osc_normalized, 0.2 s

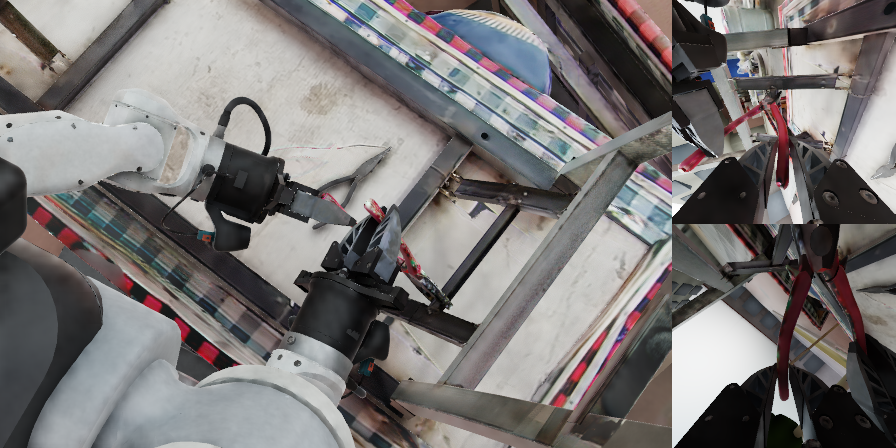R 281 -167 833, 99 3 -10, -9 72 -69, 13. L 282 -123 749, 19 -92 -33, 16 36 -92, 13. Camera 51 -234 1721, 22 11 -97, 47 -88 0

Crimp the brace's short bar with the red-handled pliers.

[0.001, 0.019, -0.017, -0.022, 0.005, 0.003, 1.00, 0.000, -0.006, 0.019, 0.019, -0.001, -0.001, 1.00]
